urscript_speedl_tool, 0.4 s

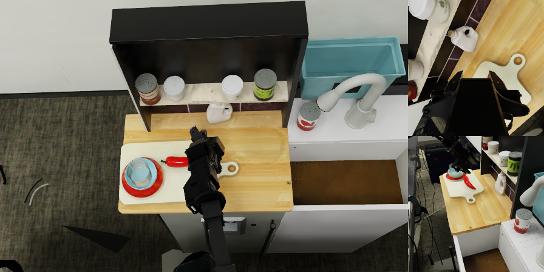R -49 815 323, 0 81 59, 50 51 -70, 40. Camera 937, -6 92 39, 100 7 0

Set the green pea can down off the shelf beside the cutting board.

speedl(in_tool([0.094, -0.011, -0.035, 0.25, 0.32, -0.61]), a=5)
rq_move(47)
